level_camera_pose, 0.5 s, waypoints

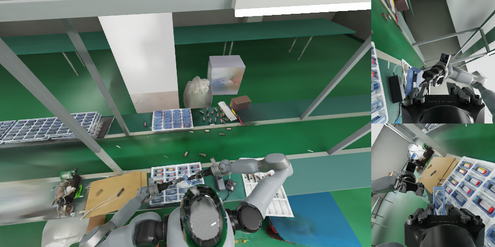R -3 1123 388, -92 36 -17, 20 77 60, 26. L -46 1071 368, 94 -6 33, 2 -97 -24, 37. Camera 1298, -2 77 64, 100 3 0
R499781347408536483520577560026 L489768342594494533502403476037

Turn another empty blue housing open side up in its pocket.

R504772347401511495509592538019 L490768342594494533502403476037
